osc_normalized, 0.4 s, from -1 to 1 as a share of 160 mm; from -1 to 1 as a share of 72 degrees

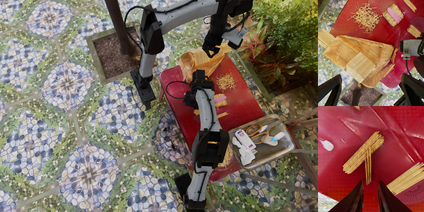R 200 97 23, -2 -3 -100, 71 -70 1, 24. L 340 254 251, 15 -19 -97, -77 -64 1, 88. Camera -49 -45 876, 10 23 -97, 92 -39 0

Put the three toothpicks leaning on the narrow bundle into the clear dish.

[-0.001, -0.010, -0.063, 0.000, 0.000, 0.000, 0.49, 0.000, 0.000, 0.000, 0.000, 0.000, 0.000, -0.81]
